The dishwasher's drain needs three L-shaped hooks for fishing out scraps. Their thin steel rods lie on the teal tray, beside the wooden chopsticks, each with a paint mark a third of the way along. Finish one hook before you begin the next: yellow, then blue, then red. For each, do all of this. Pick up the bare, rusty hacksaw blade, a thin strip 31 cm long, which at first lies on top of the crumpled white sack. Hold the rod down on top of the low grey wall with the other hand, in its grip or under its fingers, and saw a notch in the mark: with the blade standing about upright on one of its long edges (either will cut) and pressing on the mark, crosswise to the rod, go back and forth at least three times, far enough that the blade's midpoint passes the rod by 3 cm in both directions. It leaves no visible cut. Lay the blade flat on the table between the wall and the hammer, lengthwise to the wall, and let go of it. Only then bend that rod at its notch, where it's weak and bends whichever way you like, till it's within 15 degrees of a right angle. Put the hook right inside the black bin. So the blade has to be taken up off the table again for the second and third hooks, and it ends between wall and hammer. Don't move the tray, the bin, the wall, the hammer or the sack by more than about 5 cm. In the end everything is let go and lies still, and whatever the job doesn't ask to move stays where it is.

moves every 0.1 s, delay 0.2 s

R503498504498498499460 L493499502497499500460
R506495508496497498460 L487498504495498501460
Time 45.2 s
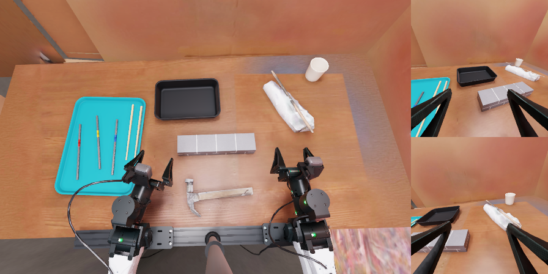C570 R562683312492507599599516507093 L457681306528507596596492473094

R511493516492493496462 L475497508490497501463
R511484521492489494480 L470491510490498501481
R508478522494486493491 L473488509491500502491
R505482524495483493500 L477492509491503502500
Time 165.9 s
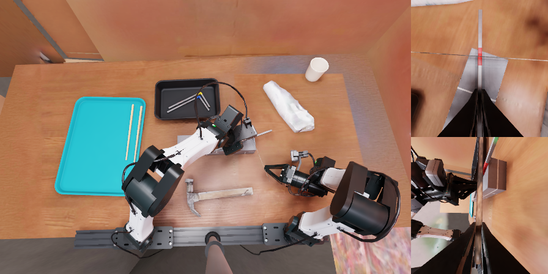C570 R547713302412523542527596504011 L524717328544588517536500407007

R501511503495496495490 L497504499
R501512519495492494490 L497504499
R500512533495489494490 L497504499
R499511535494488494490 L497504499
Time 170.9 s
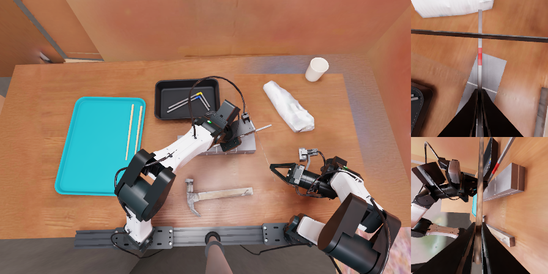C570 R548697301412524542530595508011 L520709331545587520537502407007

R501503499512485487490 L459501498498511500494
R500504498511485487490 L458504497497512500494
R500505497509488489490 L468507493497510500494
R499506497509488490490 L468509492497511500494
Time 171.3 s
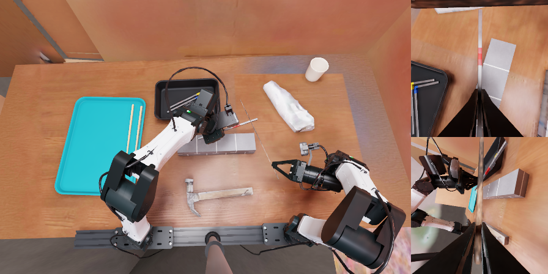C570 R549694302411529535537591521011 L506704335546587519534503406007

R499507497508487491490 L466509491496511500494
R499507498508486490490 L459510493496511500494
R499508497507488492490 L468508494497509499494
R499509497507488492490 L470507495498510498494
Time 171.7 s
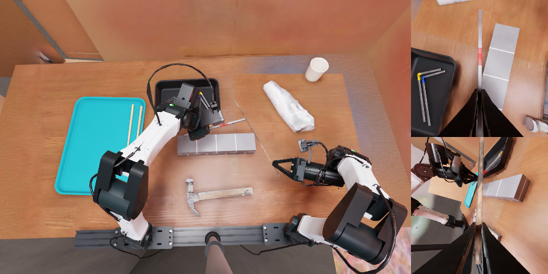C570 R550694303410533529542584533011 L493704337546588516528502404007

R498509497507487492490 L469506495497511498494
R498509497508486491490 L463506499497511498494
R498509497506488492490 L473505502499510498494
R497510496506488492490 L474509502499510497494
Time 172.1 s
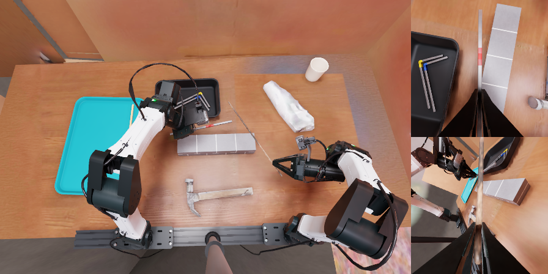C570 R550694303410537523544577545011 L481704337545588512524501403007

R497510496506487492490 L471515499496511498494
R497510497507486492490 L463517500495510498494
R498510497505489493490 L472516501496509497494
R497510497506488493490 L473515501497510497494
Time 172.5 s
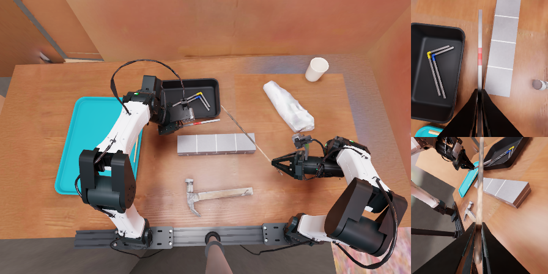C570 R549695304411542518544570556011 L469703339545589510518502402007

R496510497507488493490 L471515500496510496494
R496511498509486492490 L464517501496510496494
R498510498506489493490 L474517500497509496494
R497511498508487491490 L478517499497509496494
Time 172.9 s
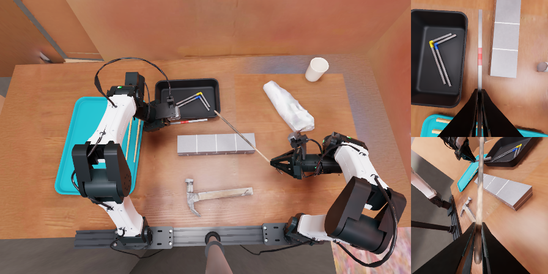C570 R548696304412546513542562566011 L457704342545589507513502401007

R496513499511484490490 L479517499496509496494
R494515499514481488490 L485517498496507496494
R494515499515480487490 L492517497497505496494
R492517499515479487490 L501515493496504496494
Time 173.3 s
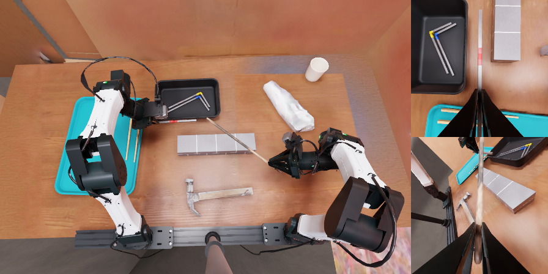C570 R547697304414551507537552577011 L447705344545589505508502400007

R491518500516479487490 L504514493495503496494
R488521500517480488490 L504514493495502496494
R486523500516480488490 L504514493495502496494
R483527496515480488490 L503512494495501496494
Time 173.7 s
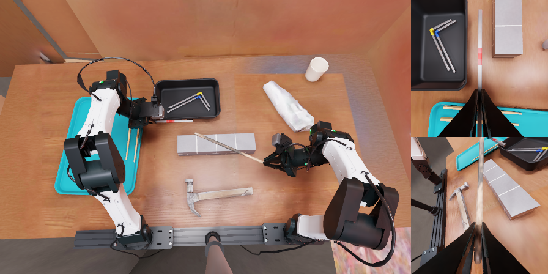C570 R543701306420560501525532591011 L445706344545589505505503400007

R482532492513481489490 L503508494496501497494
R483540489510483489490 L501504497
R486542489508486490490 L501501498
R490539487503489491490
